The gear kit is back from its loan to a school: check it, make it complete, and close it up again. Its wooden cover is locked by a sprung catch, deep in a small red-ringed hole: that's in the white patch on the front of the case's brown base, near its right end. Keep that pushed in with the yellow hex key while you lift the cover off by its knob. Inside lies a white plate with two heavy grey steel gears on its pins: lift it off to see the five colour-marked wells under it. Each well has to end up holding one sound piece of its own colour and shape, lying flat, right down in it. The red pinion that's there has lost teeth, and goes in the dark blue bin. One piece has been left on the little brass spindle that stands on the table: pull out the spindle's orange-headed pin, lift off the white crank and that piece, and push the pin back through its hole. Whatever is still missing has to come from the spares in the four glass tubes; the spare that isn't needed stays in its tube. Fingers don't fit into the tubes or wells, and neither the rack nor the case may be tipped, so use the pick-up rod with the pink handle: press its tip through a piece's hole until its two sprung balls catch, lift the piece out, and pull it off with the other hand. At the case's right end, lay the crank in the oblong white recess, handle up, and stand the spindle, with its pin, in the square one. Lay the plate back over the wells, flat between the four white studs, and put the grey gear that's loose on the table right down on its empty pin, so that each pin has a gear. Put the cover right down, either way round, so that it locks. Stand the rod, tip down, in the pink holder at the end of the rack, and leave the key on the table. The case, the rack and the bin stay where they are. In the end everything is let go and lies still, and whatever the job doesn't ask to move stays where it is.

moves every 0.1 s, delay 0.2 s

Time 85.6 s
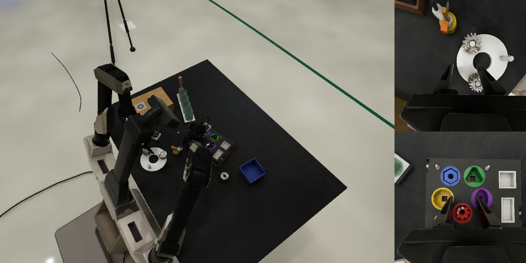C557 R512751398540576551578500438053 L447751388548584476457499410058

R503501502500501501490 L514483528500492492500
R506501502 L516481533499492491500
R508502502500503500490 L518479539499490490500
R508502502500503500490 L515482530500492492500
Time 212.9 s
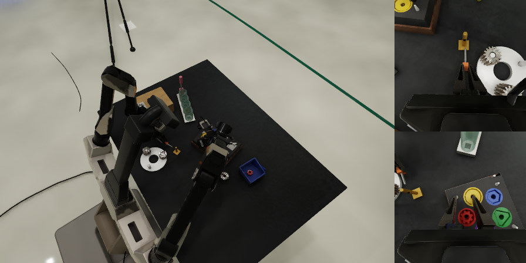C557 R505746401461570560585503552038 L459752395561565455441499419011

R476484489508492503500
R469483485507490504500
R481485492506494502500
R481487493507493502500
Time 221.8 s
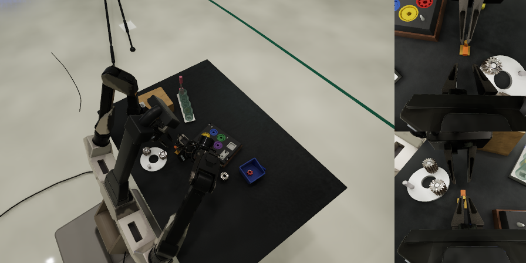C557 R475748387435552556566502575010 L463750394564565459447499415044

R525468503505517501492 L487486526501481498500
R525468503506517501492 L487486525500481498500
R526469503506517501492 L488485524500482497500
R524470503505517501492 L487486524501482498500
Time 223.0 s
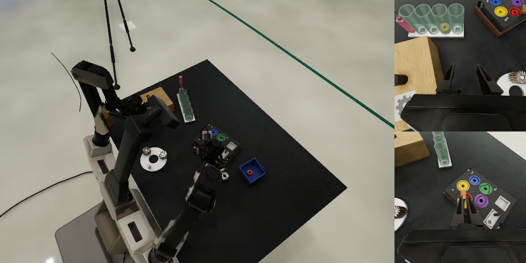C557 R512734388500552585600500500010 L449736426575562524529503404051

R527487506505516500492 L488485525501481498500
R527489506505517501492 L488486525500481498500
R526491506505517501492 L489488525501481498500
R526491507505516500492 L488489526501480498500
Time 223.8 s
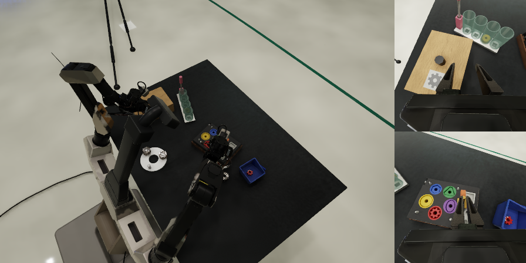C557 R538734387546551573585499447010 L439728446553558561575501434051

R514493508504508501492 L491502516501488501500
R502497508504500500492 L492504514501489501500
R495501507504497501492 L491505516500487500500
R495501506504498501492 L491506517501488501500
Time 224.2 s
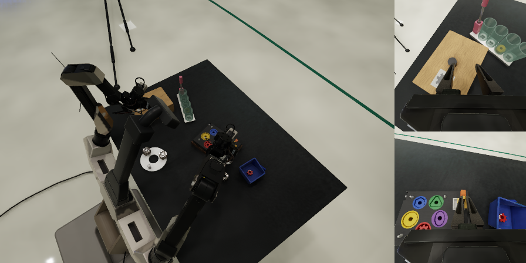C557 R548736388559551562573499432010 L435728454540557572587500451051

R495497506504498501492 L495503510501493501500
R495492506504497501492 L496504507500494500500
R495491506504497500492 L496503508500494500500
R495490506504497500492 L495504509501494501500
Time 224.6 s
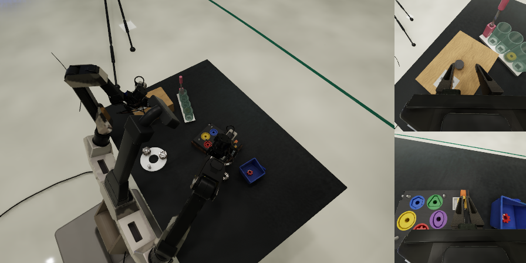C557 R548738388559551563573500431010 L432730459530557576593500463051

R495490506504498501492 L496504508501494500500
R495490506504498501492 L496504507500494500500
R496493504502498500492 L496504507500494500500
R498494503 L496503507500494500500
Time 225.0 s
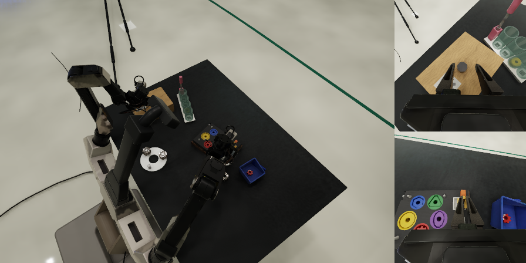C557 R548738388559550563573500432010 L431731461524557579596500471051

R499495502 L497502505500497501500
R499497501 L498501502
R499498501
hold
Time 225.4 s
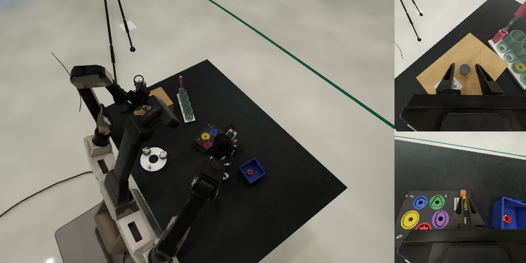C557 R547737389558550565574501433010 L430732463520556580597499476051

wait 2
R499500501
R497501503
R497503503
R498505502
R500505501
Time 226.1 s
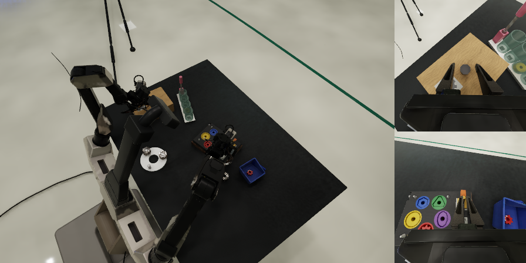C557 R546736389558549565574502433010 L430732463520556580597500476051

R500504500
R500503500
hold
hold
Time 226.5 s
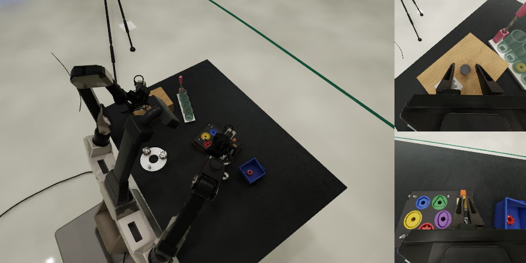C557 R546737390558549565574502433010 L430732463520556580597500476051

R501502499
R502503499
R502503498
R501504498
R501504499
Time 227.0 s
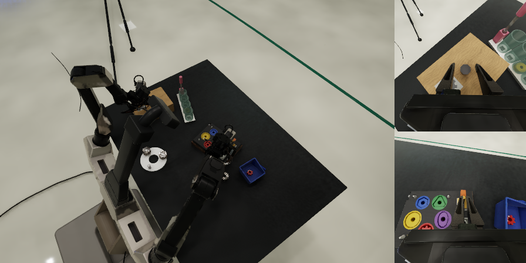C557 R546738390558549565574502433010 L430732463520556580597500476051

R501505499
R500505499
R500506499
R500507499
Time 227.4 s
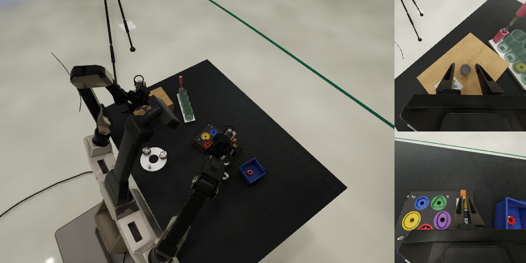C557 R546738390558549565574502433010 L430732463520556580597500476051

R500507499
R501505499
R501506499
R500506499
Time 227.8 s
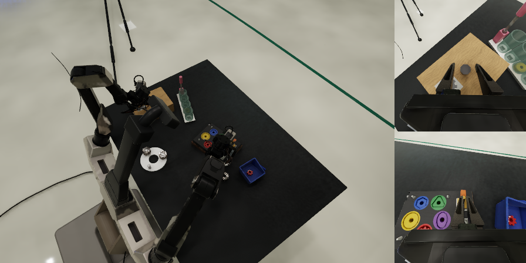C557 R546738390558548566574502433010 L430732463520556580597500476051

R500506499
R500506499
R500506499
R500506499
R500506499
R500505498
R500505498
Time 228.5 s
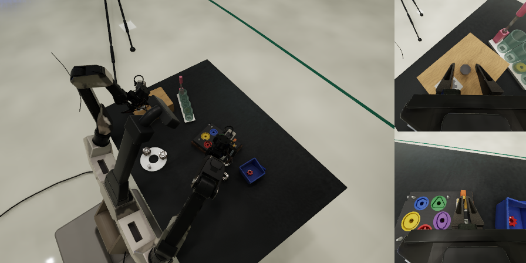C557 R547738390558547566574503433010 L430732463520556580597500476051

R500504499
R500503499
R500503499
R500503499
R500503499
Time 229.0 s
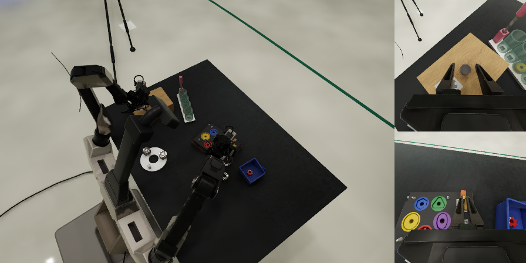C557 R547738390558547567574503433010 L430732463520556580597500476051

R500503499
R500503498
R500503498
R500503498
R500503498
R499501498
R498499497500500500491
R498499497
R498499497
R498494499
R498493499
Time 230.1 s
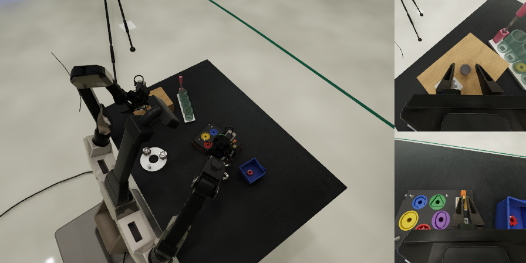C557 R547740390558548566574502433010 L430732463520556580597500476051

R498493499
R498494500
R498494500
R498493500
R498495500
R500497499
R500497499
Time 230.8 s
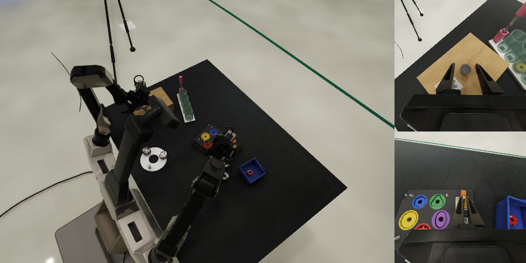C557 R546740389558548566574502433010 L430732463520556580597500476051

R500497500
R501498500
R501498500
R501498501
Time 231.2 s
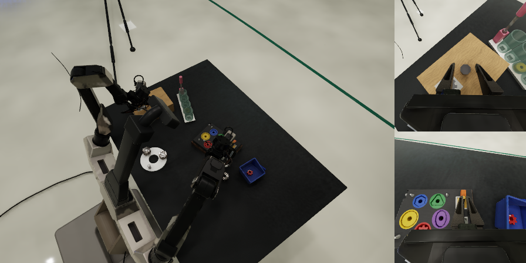C557 R546740389558548566574502433010 L430732463520556580597500476051

R501498501
R501498501
hold
R501501501
R502504502
R502504502500500500518
R501503502500500500518
R501501502500500500513
R500502502
R499502502
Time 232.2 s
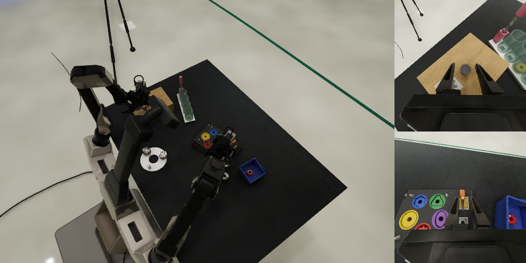C557 R546740389558548566574502433026 L430732463520556580597500476051

R499503501
R499502501
hold
hold
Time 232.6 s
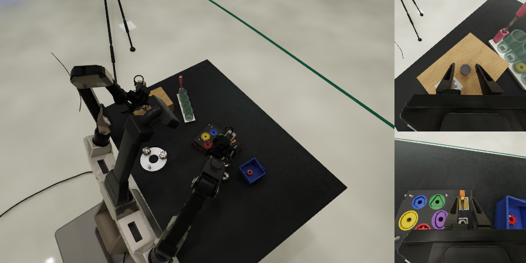C557 R547740389558548565574502433026 L430732463520556580597500476051

R499484500
R499468500
R487470501499492499533
R473480501498485497533
R465493498494483498520
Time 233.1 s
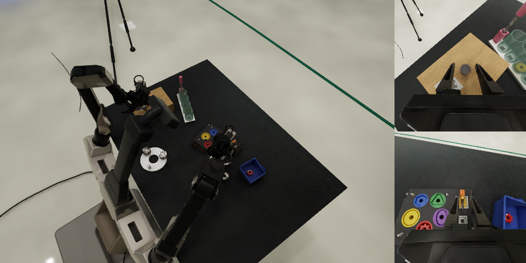C557 R545736389556550565576501434033 L430732463520556580597500476051

R464498498493483499500
R466495499494482499500
R467493499495483498500
R467493499495483498500
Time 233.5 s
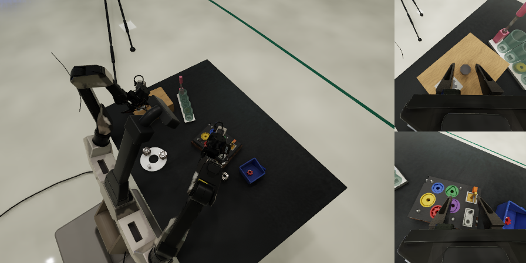C557 R533733389542554573589493454059 L430732463520556580597500476051

R466493500495483498500
R467493499495483498500
R466494500495483499500
R467495499495483499500
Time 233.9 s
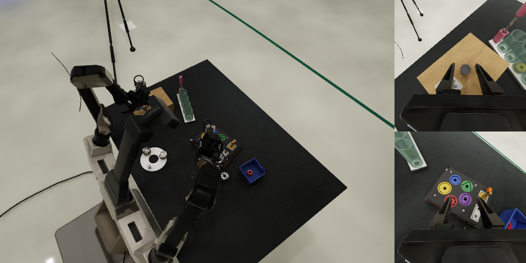C557 R520732389525560576597487478059 L430732463520556580597500476051

R467494500495483498500
R466497500494483498500
R465499500494483499500
R466501500494483499500
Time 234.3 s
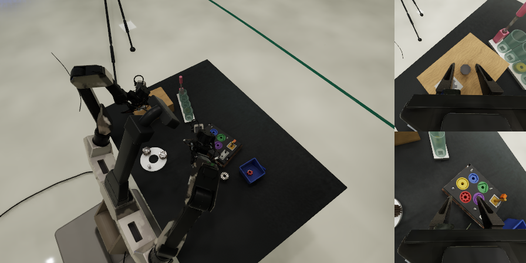C557 R506731389508566575599483504059 L430732463520556580597500476051

R467503500494482499500
R466505500494482499500
R467507500494483498500
R466508499494483498500
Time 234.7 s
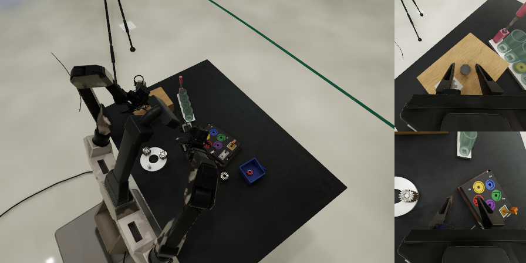C557 R493732389492572569594482529059 L430732463520556580597500476051

R466510499494482499500
R467511499493482499500
R468513500493483498500
R466513500494482498500
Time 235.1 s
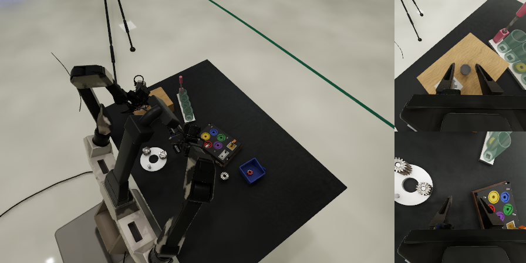C557 R481735388479578559583483553059 L430732463520556580597500476051

R466514499493482499500
R466514499493483499500
R467513500493483498500
R466514499493482498500
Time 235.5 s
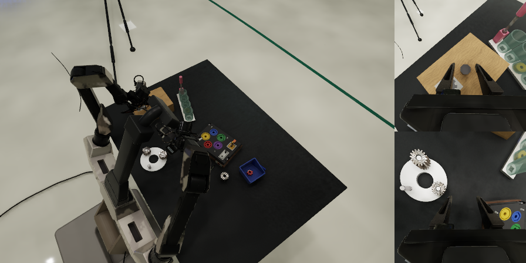C557 R468740388468584545568487572059 L430732463520556580597500476051

R466514499494482498500
R468513499494483499500
R472511499494486499500
R478510500495489499500
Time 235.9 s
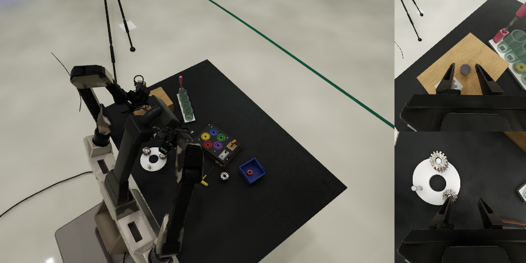C557 R456744387462588529548492588059 L430732463520556580597500476051

R486506499497494499500
R489505499498495499500
R489504499498494499500
R489503501499494500500
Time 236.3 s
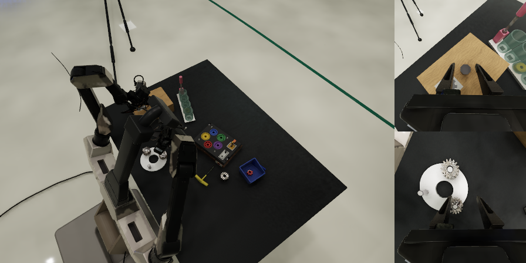C557 R449748387460590519536496593059 L430732463520556580597500476051

R490504500498495500500
R491503499498496499500
R491502499499496499500
R491503499499495500500
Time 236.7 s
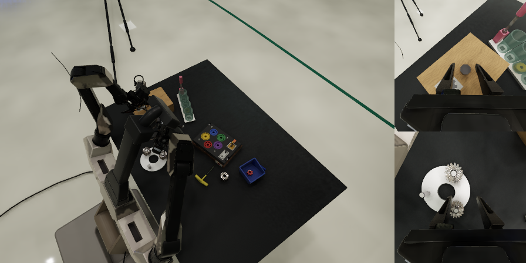C557 R446749387460590514529498596059 L430732463520556580597500476051

R494502499499496500500
R496501500
R497500500
R498499500
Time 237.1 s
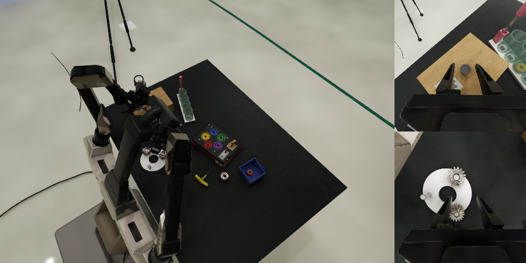C557 R443750387460591511525499597059 L430732463520556580597500476051

hold
hold
hold
hold
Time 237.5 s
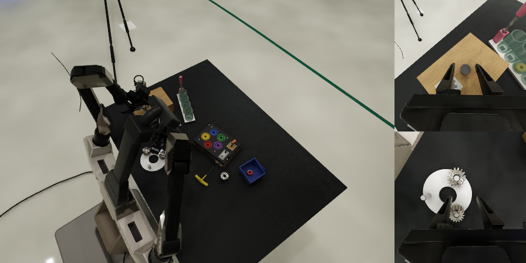C557 R443750387459591511524500597059 L430732463520556580597500476051

hold
R502509500
R505516501500501500500
R505514500
R504514500
R501513500
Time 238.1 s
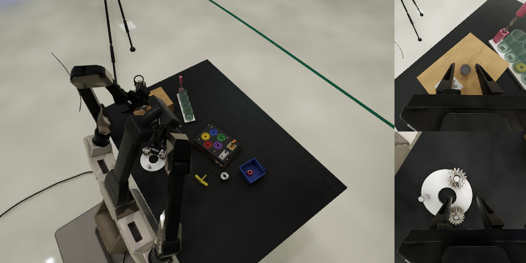C557 R443752387459591511524499597059 L430732463520556580597500476051

R500513499
R502509499
R501508500
R501509500
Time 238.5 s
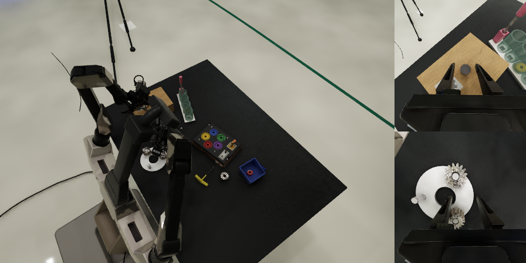C557 R443756387459591511524499597059 L430732463520556580597500476051

R501510499
R501510499
R501509500
R502506500499501499460
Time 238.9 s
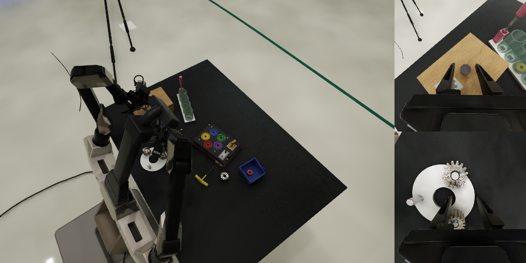C557 R443759387459591511524499597059 L430732463520556580597500476051

R502504499499501499460
R501503499499500499460
R501503499499500499460
R501504498499500499460
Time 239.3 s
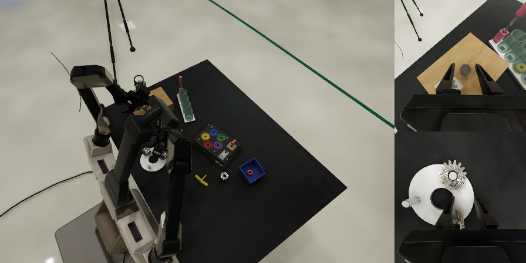C557 R443760387459590512524499597045 L430732463520556580597500476051

R501504498
R501503499
R501503499
R501503499
R501503499
R501503499
R501502499
R501502499
R501502499
R501502499
R501502499
R501502499
R501502499
R501502499
R501502499
R500496501500501500490
R499490502500501501490
R499487502
R498485502
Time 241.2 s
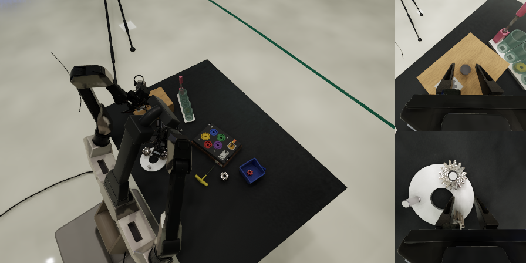C557 R443760387460591511525499597046 L430732463520556580597500476051

R497477502501501503490
R497471502502500504490
R497466503503500505490
R495461508505501506490
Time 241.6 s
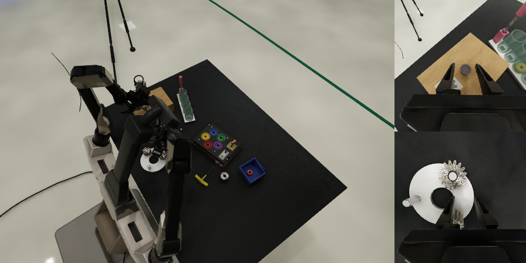C557 R444760386462592508525502597045 L430732463520556580597500476051

R493462511507501506490
R494465510507501506490
R495471508506501506490
R495474507505501505490
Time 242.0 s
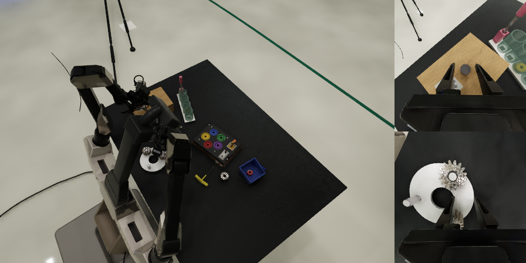C557 R444756386461592506525504597045 L430732463520556580597500476051

R495475508506501505490
R494475508506501505490
R495476508506500505490
R495475508506500505490
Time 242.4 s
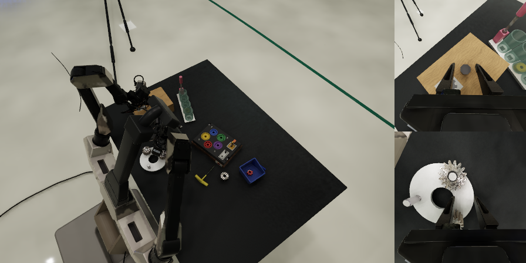C557 R444755385461592506525504597045 L430732463520556580597500476051

R496480507505501504490
R498489503502501502490
R499496502
R499498501
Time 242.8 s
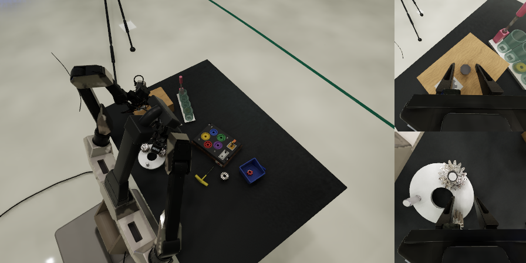C557 R443750387458590510525501597045 L430732463520556580597500476051

hold
hold
hold
hold
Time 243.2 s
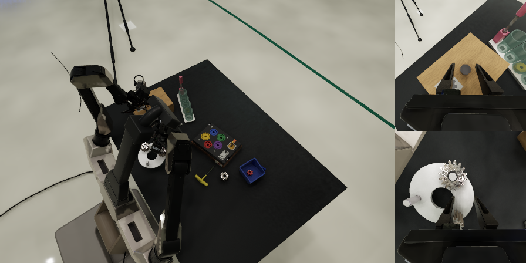C557 R443749387458590511526500597045 L430732463520556580597500476051

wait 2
R505499500500507499490
R510498501500515498490
R516496501500518497490
R520493502500519497490
R522491503501519498490
R525491503501519499490
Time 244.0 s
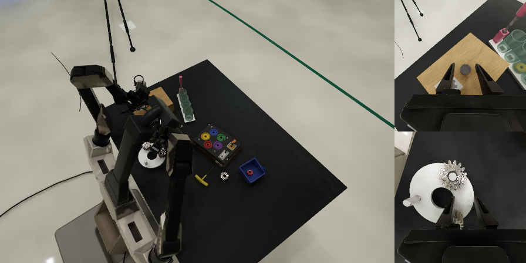C557 R446749387463591517544502590045 L430732463520556580597500476051

R528490503501519499490
R531490504502520499490
R535489504502520499490
R539488504502519499490
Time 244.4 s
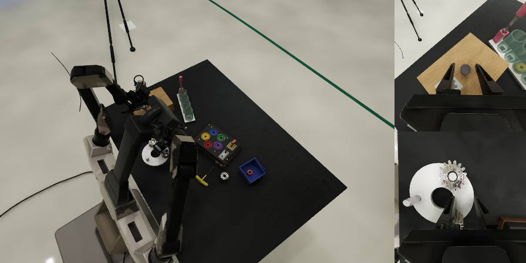C557 R454746388469592525566502575045 L430732463520556580597500476051

R542488504502519499490
R543488505502519499490
R531491504502513499490
R531492505502512499490
